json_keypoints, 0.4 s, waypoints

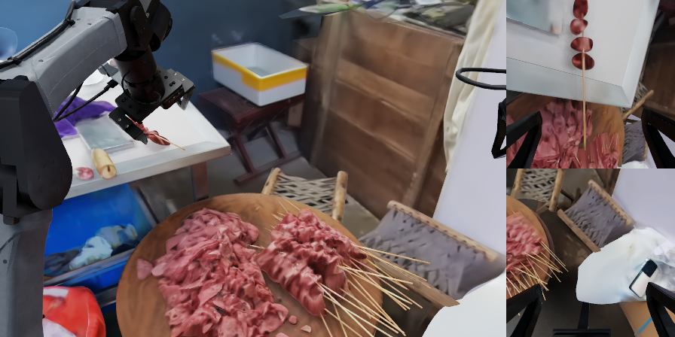R 277 -353 297, 45 1 -89, 1 -100 -1, 98. L 475 213 239, 48 -4 -88, 65 -66 38, 98. Camera -192 37 577, 83 0 -56, 0 -100 0
{"right": {"points": [223.5, -354.8, 404.0, 276.7, -294.1, 297.4, 277.3, -412.3, 295.9]}, "left": {"points": [417.2, 217.6, 343.8, 513.0, 174.0, 261.2, 436.6, 252.1, 216.0]}}

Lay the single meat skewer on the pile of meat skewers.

{"left": {"points": [428.4, 222.7, 322.2, 514.6, 187.1, 234.4, 457.1, 246.5, 199.7]}}
